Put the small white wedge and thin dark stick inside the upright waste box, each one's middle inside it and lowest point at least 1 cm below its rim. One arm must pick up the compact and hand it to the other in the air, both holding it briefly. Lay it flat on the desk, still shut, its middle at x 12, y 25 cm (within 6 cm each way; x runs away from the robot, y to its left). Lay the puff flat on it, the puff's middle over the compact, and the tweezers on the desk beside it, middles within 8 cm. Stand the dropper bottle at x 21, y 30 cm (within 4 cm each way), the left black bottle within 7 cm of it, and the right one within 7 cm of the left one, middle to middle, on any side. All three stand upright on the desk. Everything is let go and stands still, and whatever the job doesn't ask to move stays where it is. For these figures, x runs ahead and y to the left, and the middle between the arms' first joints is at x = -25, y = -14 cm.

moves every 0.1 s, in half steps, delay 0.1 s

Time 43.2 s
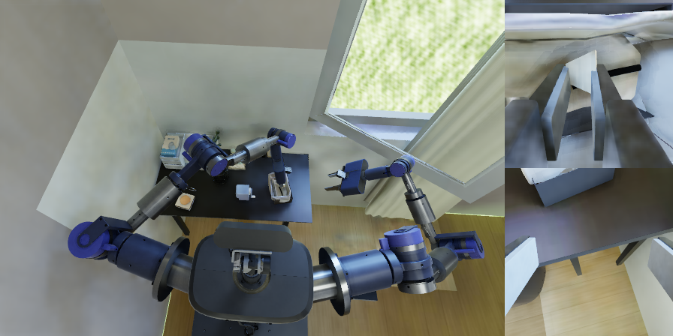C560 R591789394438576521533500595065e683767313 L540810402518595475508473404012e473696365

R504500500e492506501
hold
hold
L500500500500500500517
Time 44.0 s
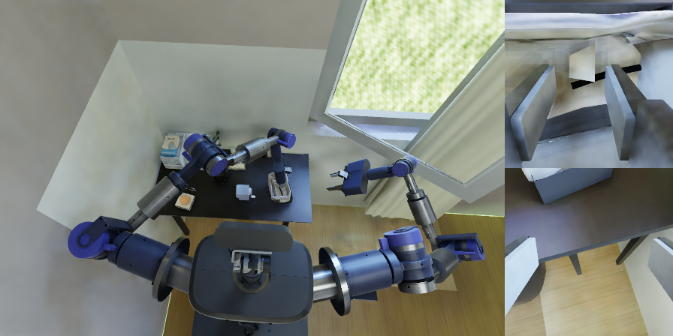C560 R593788394438576521533500595065e683768312 L540810402518595475508473404029e473696365

hold
L500486500
L500474500
L494450506502496500500
L489432511502492500500
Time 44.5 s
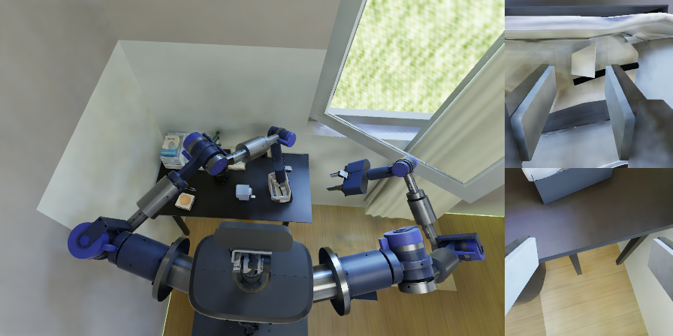C560 R593788394438576521533500595065e683768312 L539807403518595476508474404029e473692365

L471422538506476498500
L450426558510462495500e481386481
L435430581516446495500e480386471
L426436595520434495500
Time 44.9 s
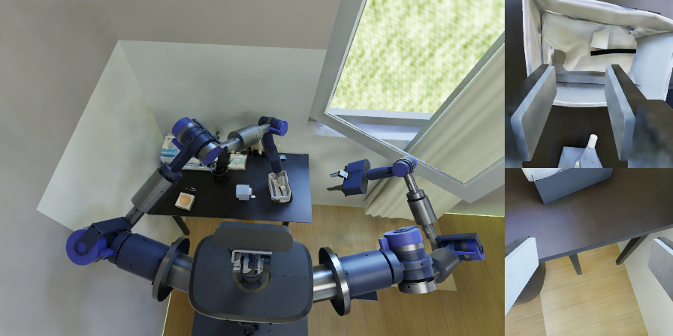C560 R593788394438576521533500595065e683768312 L532793411524596485529478407029e470673362

L425450603520432497500
L427460607520432499500
L427486611520436501500
L425506613518440503500e508516503
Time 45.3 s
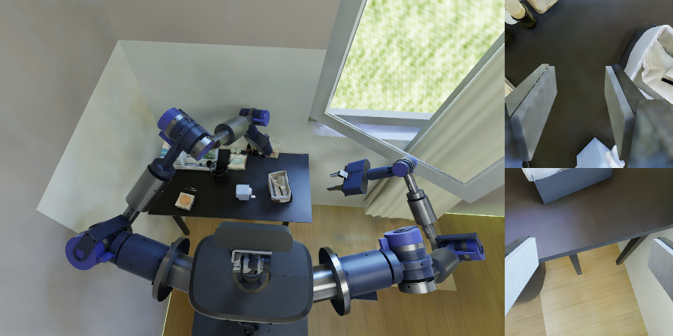C560 R593788394438576521533500595065e683768312 L516783434527596513571489431029e468660357

L431538601514446505500e513544517
L438564588513452507500
L452566563510464505500
L467560542506476504500
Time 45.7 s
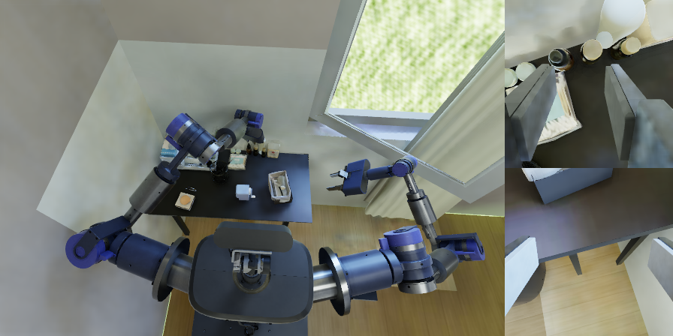C560 R593788394438576521533500595065e683768312 L503791454515594531593497463029e471669359

L481546521502488502500
L492536507
L498520500
L500506500
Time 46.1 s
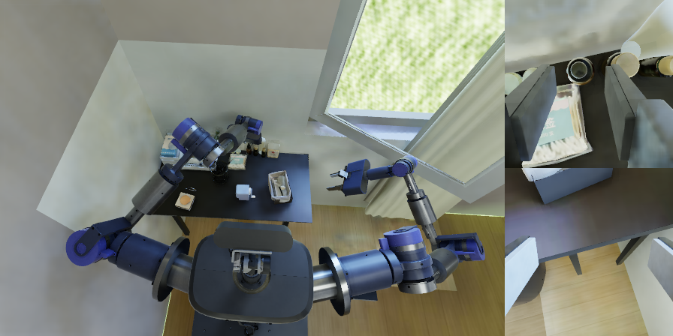C560 R593788394438576521533500595065e683768312 L500800458511593534596499471029e472677362

hold
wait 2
L500510506
L501522512
L499530508
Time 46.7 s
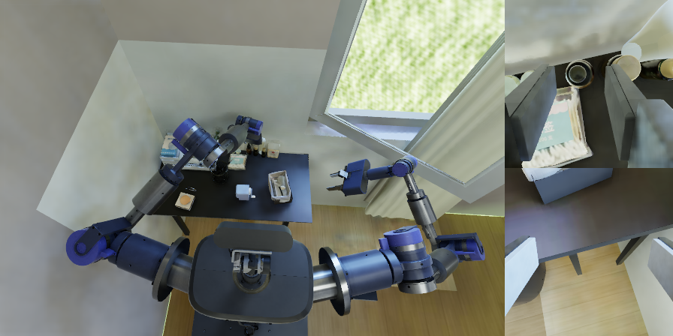C560 R593788394438576521533500595065e683768312 L500801459511593534596499471029e472678362

L498530504
L500518502
L500506500
hold
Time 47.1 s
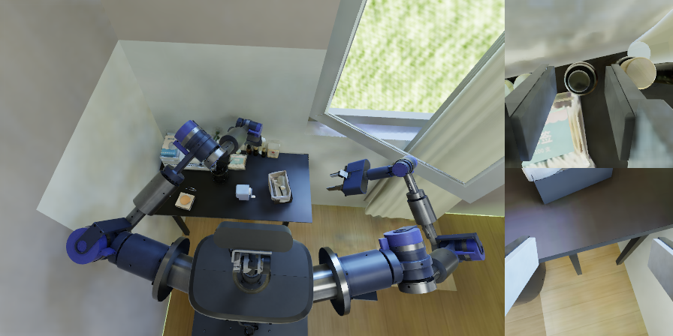C560 R593788394438576521533500595065e683768312 L500806460511594534596499471029e472683364

hold
L500502500
L500504500
L498504502
L498506500
L500506500e506508496
L500504500
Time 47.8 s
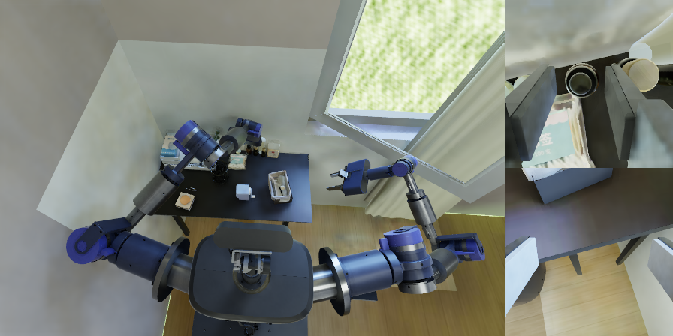C560 R593788394438576521533500595065e683768312 L499807460511593534596499471029e472683364

L500506498
L500506500
L500506500
L500506498
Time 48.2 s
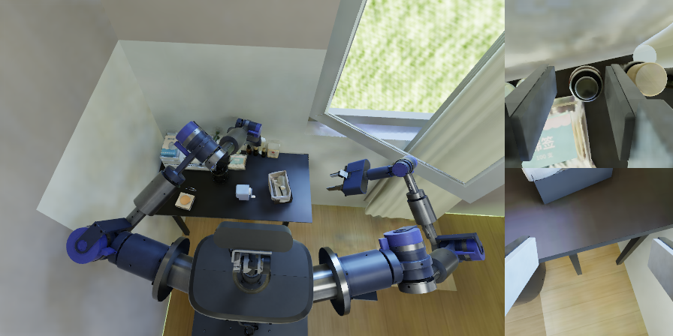C560 R593788394438576521533500595065e683768312 L499808461511593534596499471029e472684364

L500506500
L500506500
L500506498
L500504500
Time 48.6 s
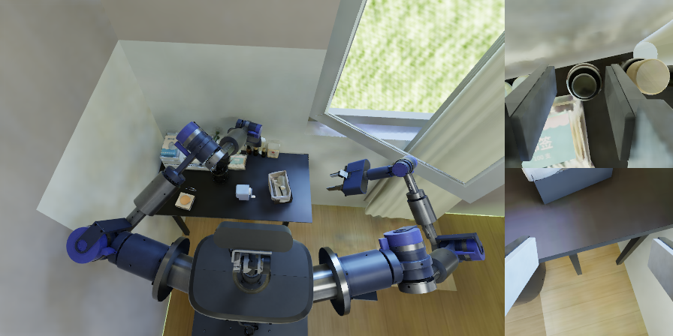C560 R593788394438576521533500595065e683768312 L499809460511593534596499471029e473685364

L500506500
L500506500
L500506500
L500504500
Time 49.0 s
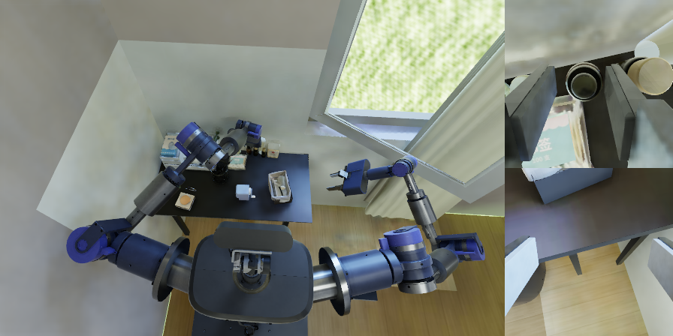C560 R593788394438576521533500595065e683768312 L499810460511593534596499471029e473686364

L498506500
L500506500
L500506500
L500504500
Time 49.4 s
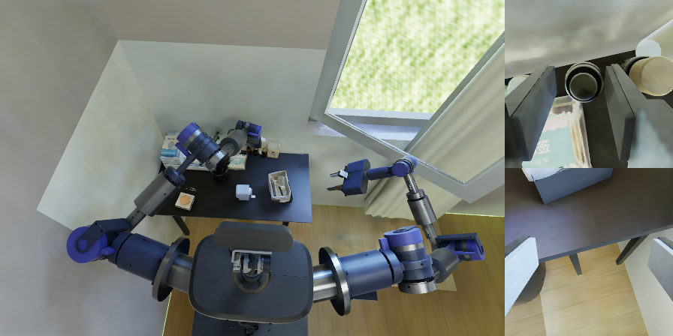C560 R593788394438576521533500595065e683768312 L499811460511593534596499471029e473687365

hold
hold
hold
L500502500502500502485
L500502500502500502485
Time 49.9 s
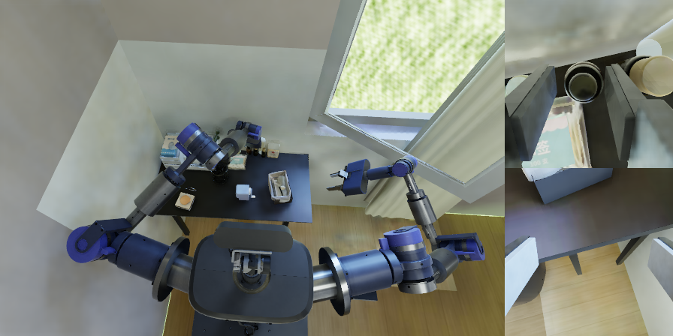C560 R593788394438576521533500595065e683768312 L499811460511593534596500471026e473687365

L498500500500500500492
L500500498500500500492
L500500500500500500492
hold
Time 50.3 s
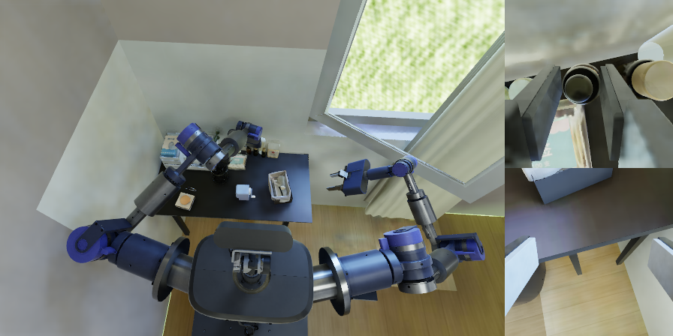C560 R593788394438576521533500595065e683768312 L499811461511593535596500471023e473686365

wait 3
L500488500
L498474502
L485458491500496500490
L473440486500492500490
L444432470500484500490
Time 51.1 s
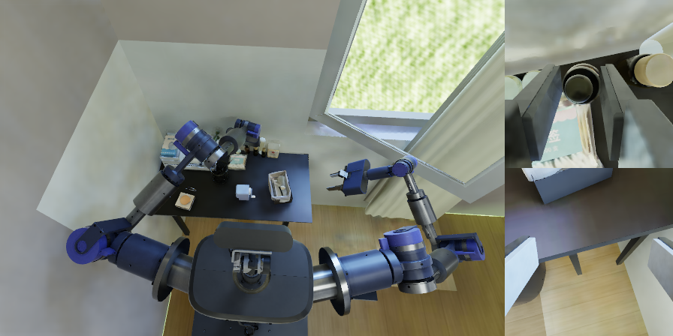C560 R593788394438576521533500595065e683768312 L496806459510593534596500473023e472680363

L425432453502478500490
L410428444502468500490
L402424443500460500490
L398428443500450500490
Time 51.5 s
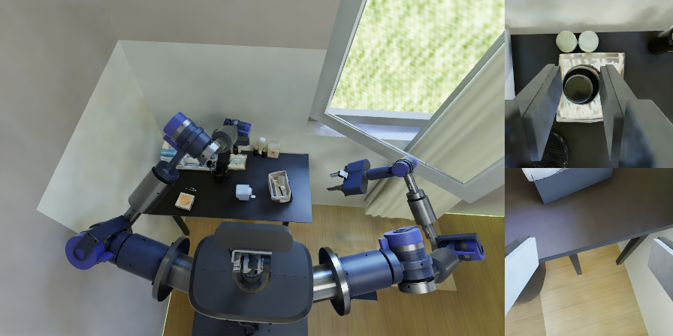C560 R593788394438576521533500595065e683768312 L479792448502594535600500494022e470662355

L394430445502440500490
L388442447502438502490
L382452448500436502490
L374478452500436500490
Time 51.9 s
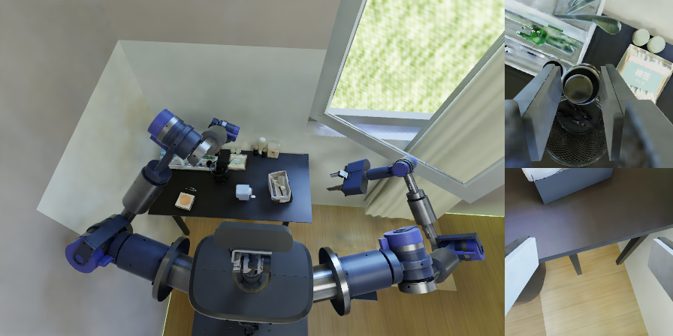C560 R593788394438576521533500595065e683768312 L457779436487593533592500538022e468648346

L371496459502436500490
L377530454500438500490
L386554450498442500490
L400578445498446500490
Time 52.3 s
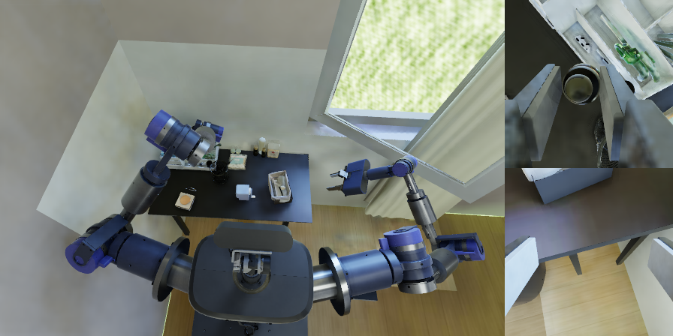C560 R593788394438576521533500595065e683768312 L431781427473593524565499576022e468649346

L408590444500450502490
L420588445500456502490
L429582451498460500490
L454568467498474500490
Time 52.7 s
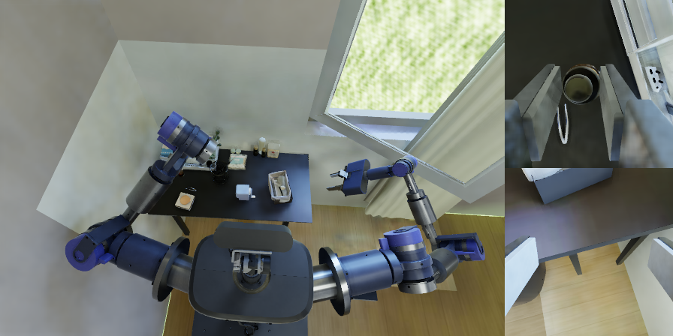C560 R593788394438576521533500595065e683768312 L412799416466593513534500594022e470660355

L473558482500486500490
L487542493500494500490
L498530498
L500516498
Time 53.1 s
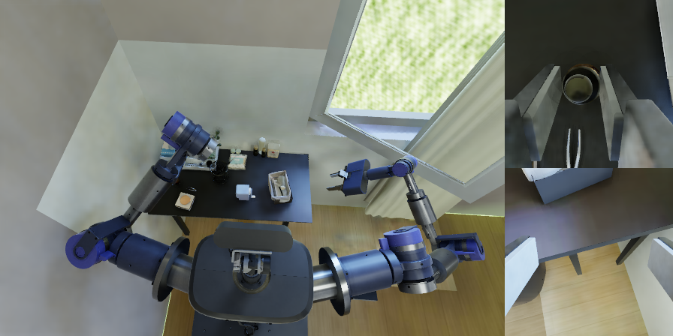C560 R593788394438576521533500595065e683768312 L407809412465593509525500597022e469668362

L500506498
hold
hold
L500500500500500500516
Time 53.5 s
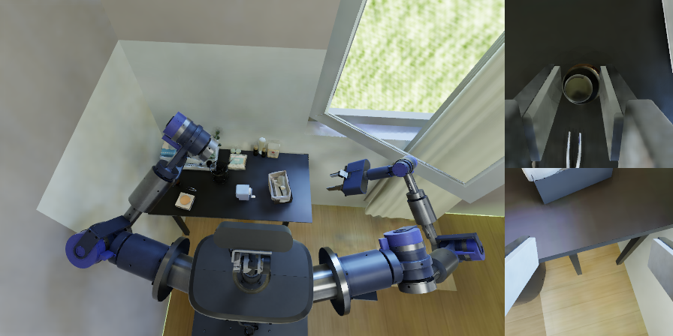C560 R593788394438576521533500595065e683768312 L407811412465593508525501597022e469669362

L500498500500500500516
L500500500500500500506
L500500500
hold
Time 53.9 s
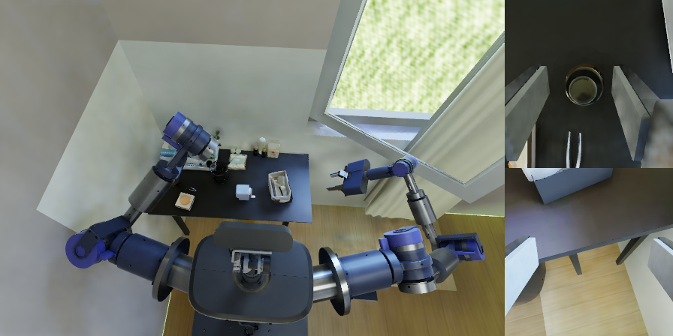C560 R593788394438576521533500595065e683768312 L407811412465593508525501597038e469669362

hold
L500488500
L500474500
L508452503500504500500
L514436505500508500500
L543432515502526500500
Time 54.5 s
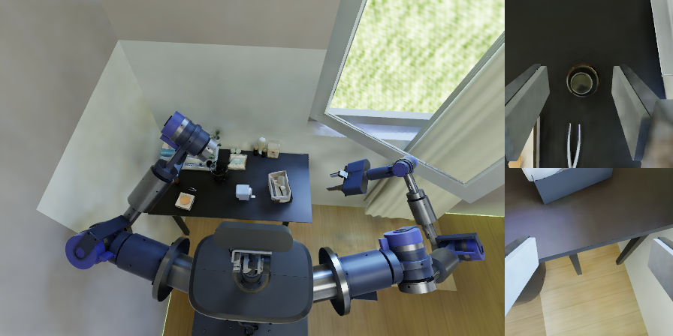C560 R593788394438576521533500595065e683768312 L408804412465593509525500597038e469664359

L567432519502542500500
L591438538502554502500
L606444555502564502500
L611458569502570500500
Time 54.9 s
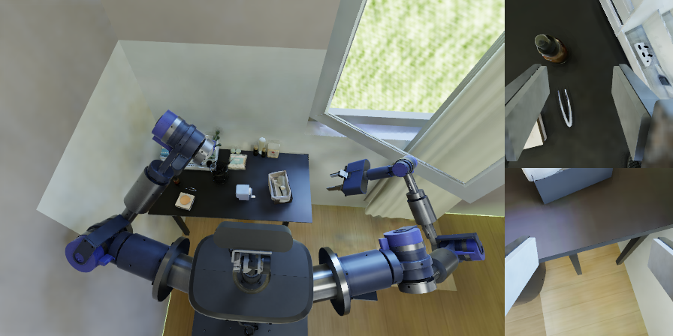C560 R593788394438576521533500595065e683768312 L423791417469593520556500583038e468652349

L609466575502570500500
L609474575502568500500e494492500
L611480573502568500500
L615486566502566500500
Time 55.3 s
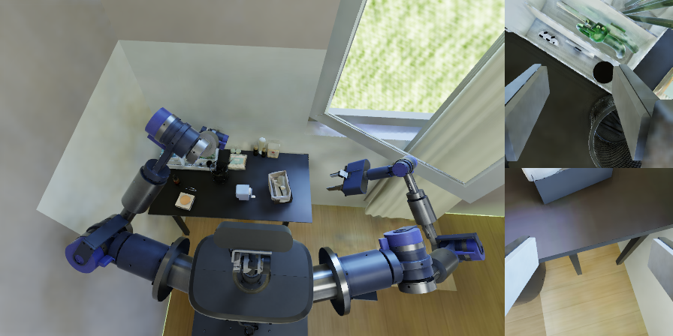C560 R593788394438576521533500595065e683768312 L446784433484592534590500543038e466648347

L620490560502568500500
L625502542502566500500
L630508527502564500500
L628524521500566498500
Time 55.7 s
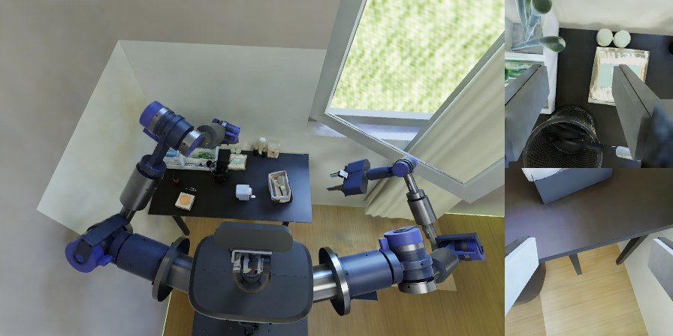C560 R593788394438576521533500595065e683768312 L473782444503592540600500493038e461648354

L624538524500568498500
L604558531500564498500
L589570536500560498500
L560566530500544498500
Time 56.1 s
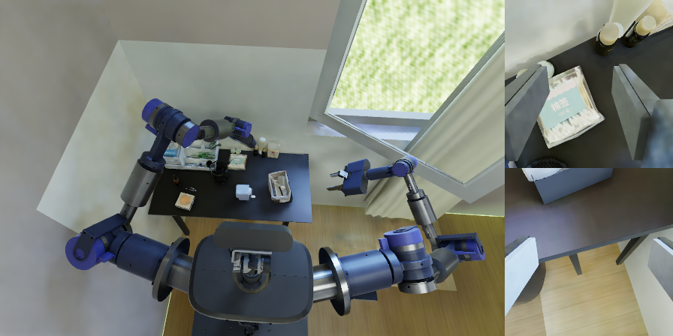C560 R593788394438576521533500595065e683768312 L498791451523591535583500445038e457657366

L542556523500530500500
L523542514498516500500e509552519
L511534507
L502518502
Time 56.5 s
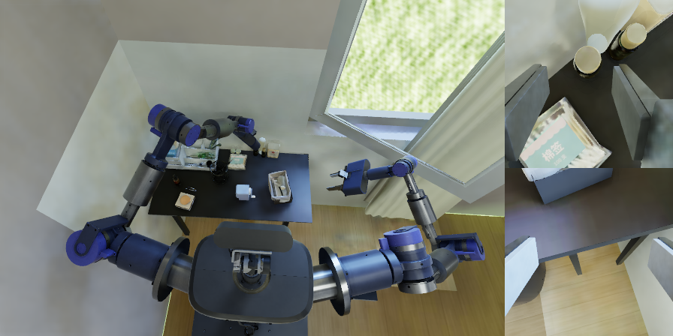C560 R593788394438576521533500595065e683768312 L505801456529591529571500430038e455669375

L502506500
hold
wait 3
L502506502
L504514502
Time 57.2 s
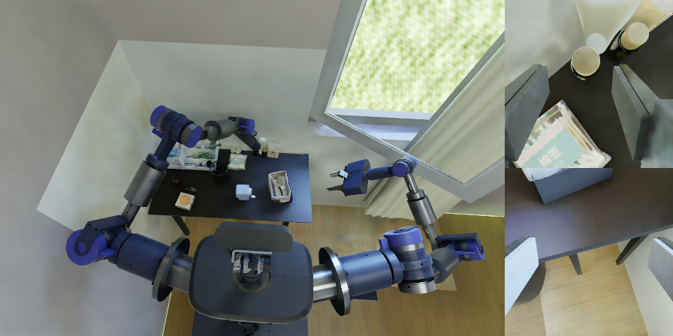C560 R593788394438576521533500595065e683768312 L506802456529591529571500429038e456672375

L508528503
L510538505e532542492
L508534503e533538486
L508524501
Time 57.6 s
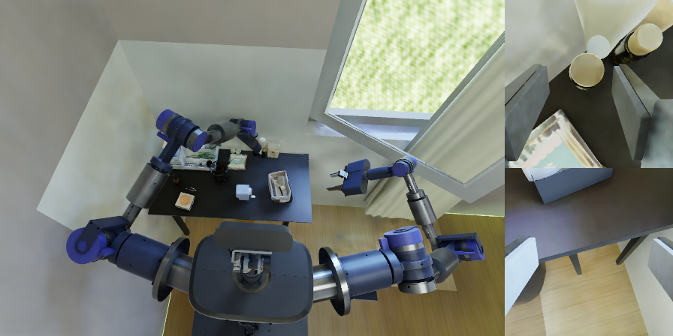C560 R593788394438576521533500595065e683768312 L508808457529591529571500430038e459677375

L502512502500500500476
L500504500500500500476
L500500500502500500491
L500500500500500500493
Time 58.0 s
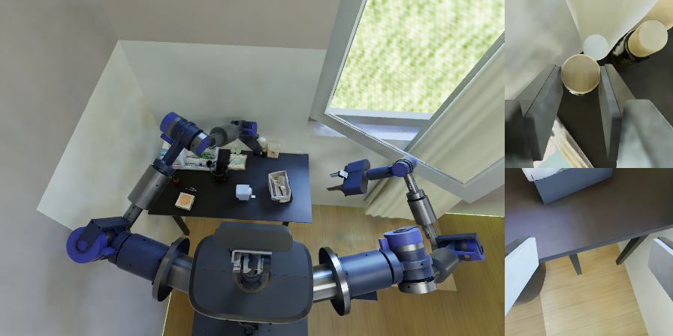C560 R593788394438576521533500595065e683768312 L508810457529591529571500430021e461680374

L500500500500502500493
L500500500500502500493
hold
hold
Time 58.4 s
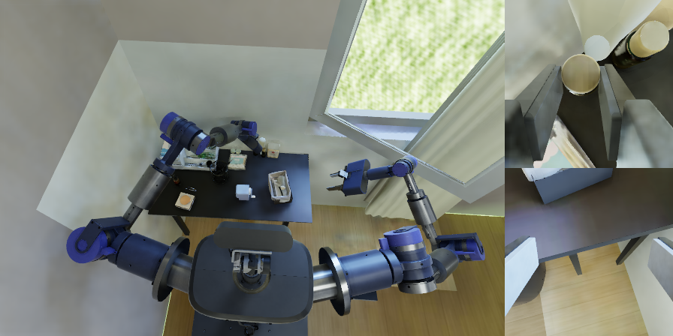C560 R593788394438576521533500595065e683768312 L508810458529591529571500429021e461679374

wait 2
L494488494
L489476491
L473458484500492500490e506450476
L459442481500484500490e510432463
L432430479500464500490
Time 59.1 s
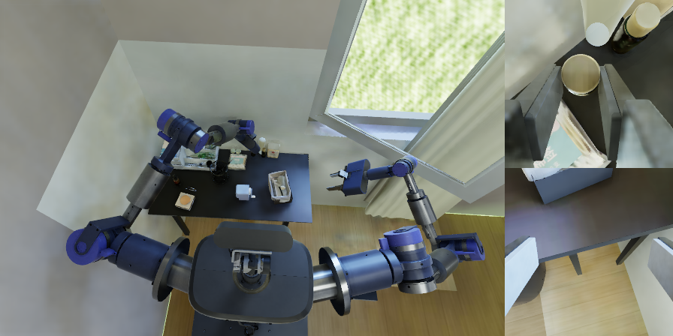C560 R593788394438576521533500595065e683768312 L504805454528591529573499432021e461672371

L414426476500446500490
L400422471502436502490
L389422463502432502490
L383432460502432502490e513440425
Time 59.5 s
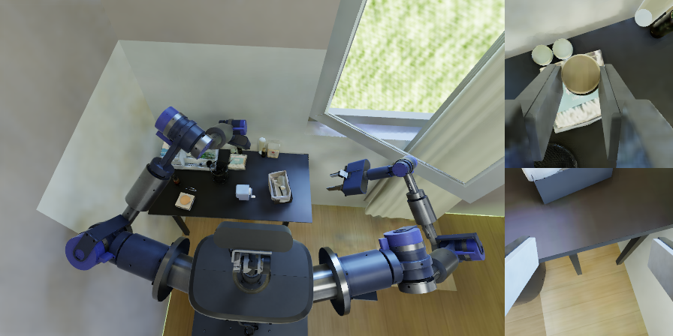C560 R593788394438576521533500595065e683768312 L484791447513592537595499468021e467658356

L383440456500430502490e492440446
L380458448500432500490
L378472442500432502490
L380506440500434502490
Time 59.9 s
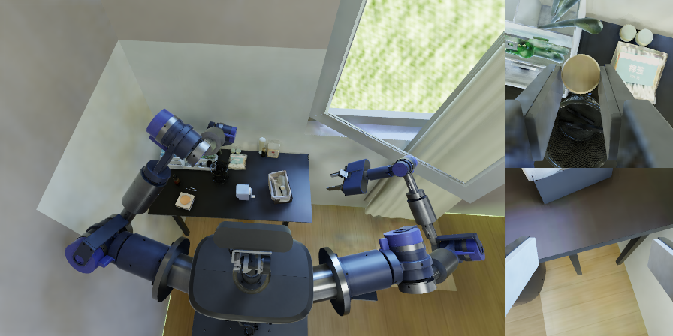C560 R593788394438576521533500595065e683768312 L458780437492592539597499523021e467648345

L384532442500440502490
L390562445498446500490
L397580453498448500490
L409586458498454500490
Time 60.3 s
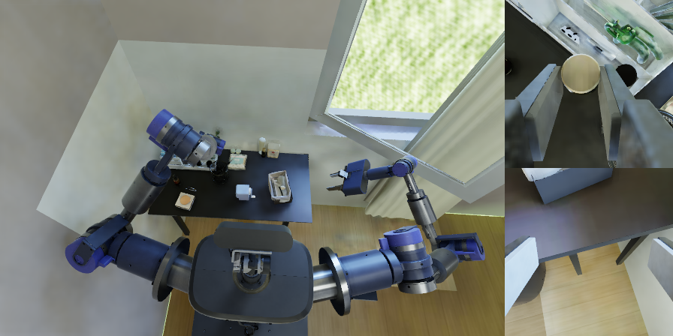C560 R593788394438576521533500595065e683768312 L435789426476592531578499563021e468649346

L417582464500460500490
L444570474500474500490
L469560484498486500490
L487544493498494500490
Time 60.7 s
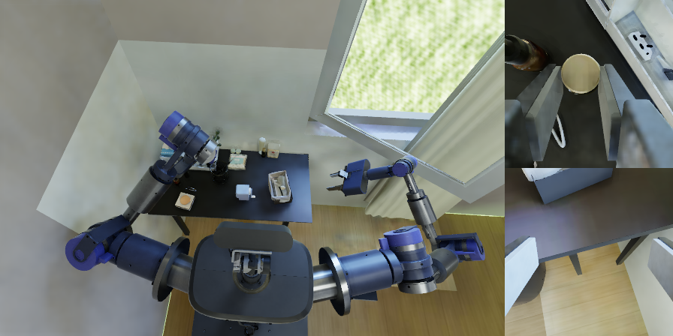C560 R593788394438576521533500595065e683768312 L420804419469592524561500580021e470661355

L496532498e511532509
L500516500e510520501
L500504500
hold
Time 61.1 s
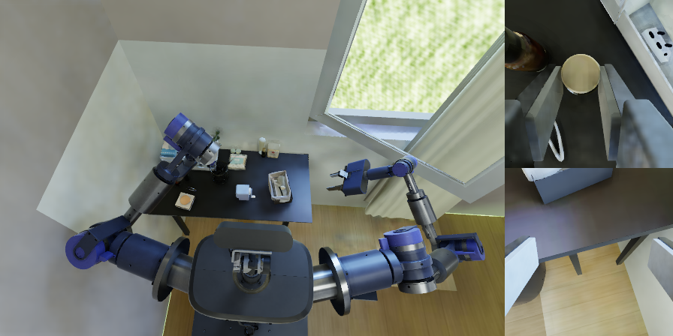C560 R593788394438576521533500595065e683768312 L419810419469592523559500581021e471666358

hold
L500500500500500500516
L500500502500500500516
L500500500500500500506
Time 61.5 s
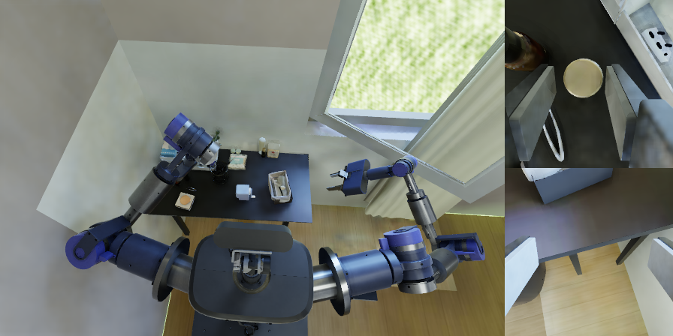C560 R593788394438576521533500595065e683768312 L419810419469592523559500581033e471666358

hold
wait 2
L502488500
L502476500
L517460511500504500500
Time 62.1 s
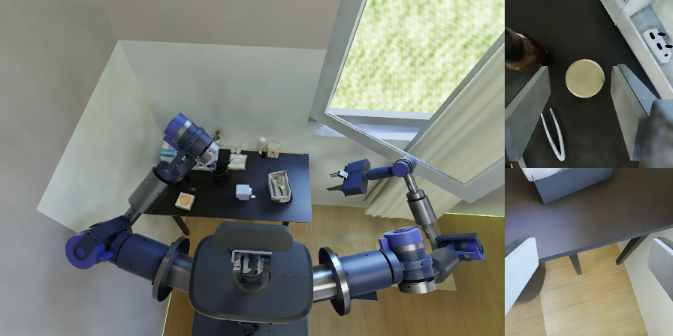C560 R593788394438576521533500595065e683768312 L419809419469592523559500581036e471665357

L533450518500508500500
L562444530500518498500
L587440542498524496500
L604450553494536494500
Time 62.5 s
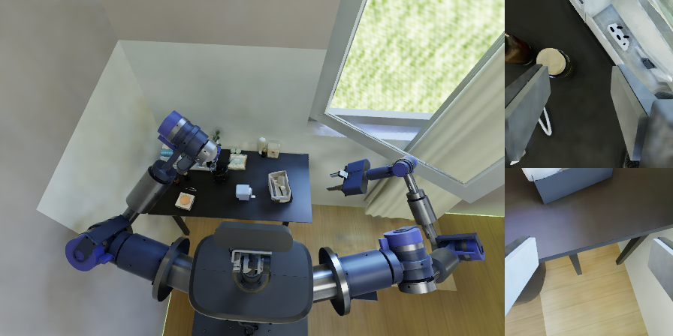C560 R593788394438576521533500595065e683768312 L429798423472593525565500576036e469657353

L614464560493546492500
L618480560491552493487
L618488562491554493487e486508527
L620496556491554493495
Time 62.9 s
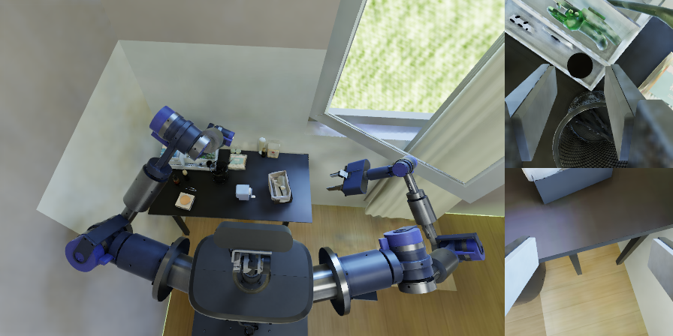C560 R593788394438576521533500595065e683768312 L453791436486595528588500547027e466654354

L624506548490554495500
L627516536490550497500e504548534
L630524523490546497500
L631532509490542497500
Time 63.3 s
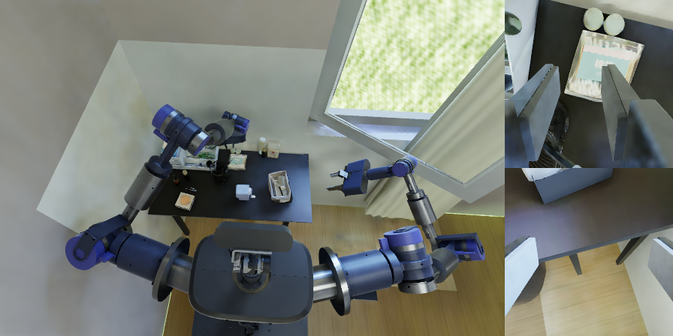C560 R593788394438576521533500595065e683768312 L480792446499597524600498509025e465661361

L628540501490538499500
L618538496494530500500e542596499
L612538490496520500500e543600491
L588530494498510500500
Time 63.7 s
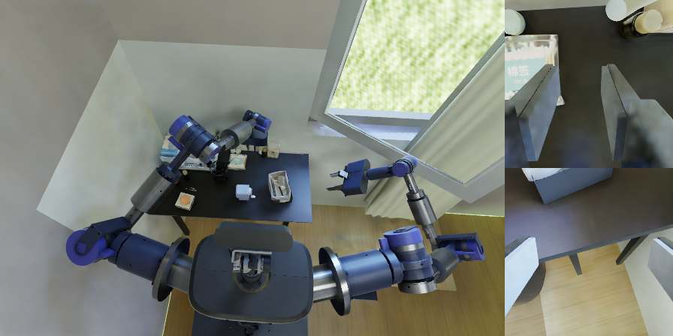C560 R593788394438576521533500595065e683768312 L507798447506598518599497484025e470677364

L562526496
L530524504
L511526511
L503516508
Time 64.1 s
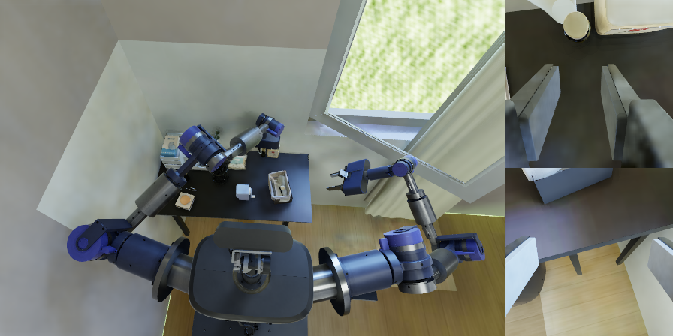C560 R593788394438576521533500595065e683768312 L519803447507598517598497481025e473690365

L500506502
hold
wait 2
L498514504
L495530508
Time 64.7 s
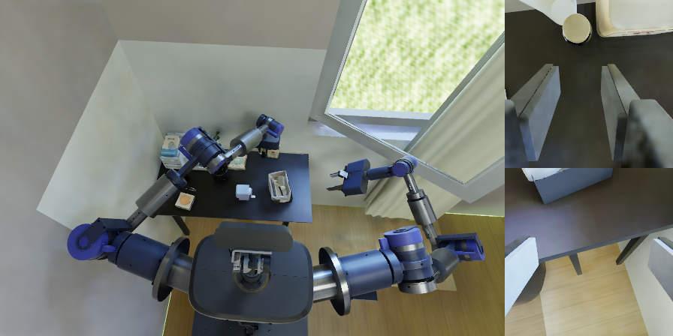C560 R593788394438576521533500595065e683768312 L519805448507598517598497481025e473694366

L497534512
L501528518e498564506
L499516512e502544502
L498506500
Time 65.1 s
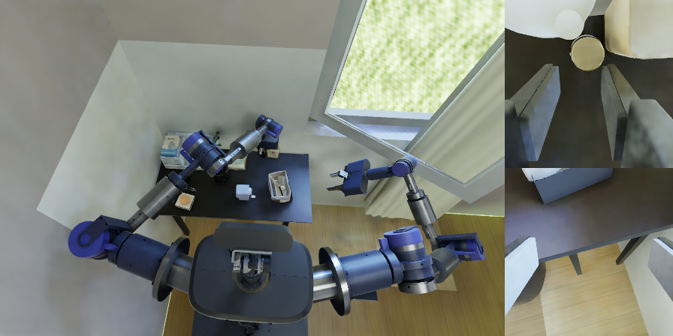C560 R593788394438576521533500595065e683768312 L517811451506598517598497482025e472702367

hold
hold
hold
hold
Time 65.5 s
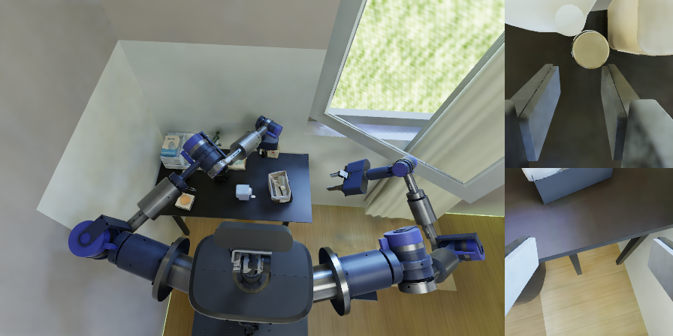C560 R593788394438576521533500595065e683768312 L517812451506598517598497482025e472704367

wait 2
L504498502
L508496503498500498500
L506498506
L503500508e502532498
L500502506e506532494
